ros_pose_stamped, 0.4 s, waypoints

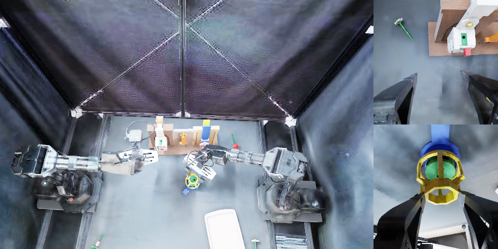R 67 -64 83, -27 21 -94, -58 -82 -2, 43. L 136 157 218, 57 -1 -82, 9 -99 7, 61. Camera -240 -37 1267, 44 1 -90, 4 -100 1
right_pose: {position: {x: 0.0675, y: -0.0638, z: 0.0832}, orientation: {x: -0.939, y: 0.297, z: 0.165, w: 0.062}}
right_gripper: {position: 0.0430}
left_pose: {position: {x: 0.1358, y: 0.1567, z: 0.2178}, orientation: {x: 0.953, y: 0.056, z: 0.296, w: 0.020}}
left_gripper: {position: 0.0613}

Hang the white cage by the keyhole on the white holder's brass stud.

right_pose: {position: {x: 0.0675, y: -0.0644, z: 0.0660}, orientation: {x: -0.939, y: 0.298, z: 0.165, w: 0.052}}
right_gripper: {position: 0.0000}
left_pose: {position: {x: 0.1358, y: 0.1567, z: 0.2178}, orientation: {x: 0.953, y: 0.056, z: 0.296, w: 0.021}}
left_gripper: {position: 0.0622}
